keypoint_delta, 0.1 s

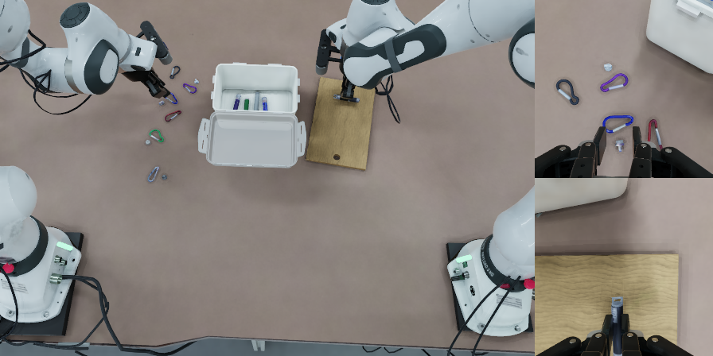R 219 1080 734, -3 100 -2, 18 3 98, 12. L -277 1059 736, 31 94 14, 49 -3 -87, 32. Camera 1123, 1 91 41, 100 -1 0

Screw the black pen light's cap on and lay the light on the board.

R511507506508501516504499493 L486503490489505507493502498
